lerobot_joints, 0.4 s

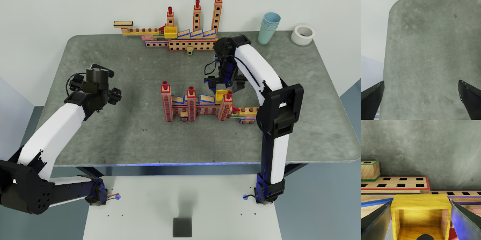R joints 19 118 111 -81 0 18, 385 -176 121, 0 0 -100, 1 -100 0, 63. L joints -14 72 55 -26 -33 18, 364 315 191, 70 38 -60, -4 -82 -57, 85. Camera -125 -9 823, 48 1 -88, -1 -100 -1
{"right_j1.pos": 19.1, "right_j2.pos": 117.6, "right_j3.pos": 111.2, "right_j4.pos": -81.2, "right_j5.pos": 0.0, "right_j6.pos": 18.1, "right_grip.pos": 72, "left_j1.pos": -13.5, "left_j2.pos": 72.2, "left_j3.pos": 55.4, "left_j4.pos": -26.2, "left_j5.pos": -32.8, "left_j6.pos": 17.8, "left_grip.pos": 97}

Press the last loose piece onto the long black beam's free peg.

{"right_j1.pos": 19.2, "right_j2.pos": 118.2, "right_j3.pos": 109.8, "right_j4.pos": -79.9, "right_j5.pos": 0.4, "right_j6.pos": 18.0, "right_grip.pos": 25, "left_j1.pos": -13.5, "left_j2.pos": 72.2, "left_j3.pos": 55.4, "left_j4.pos": -26.2, "left_j5.pos": -32.8, "left_j6.pos": 17.8, "left_grip.pos": 97}
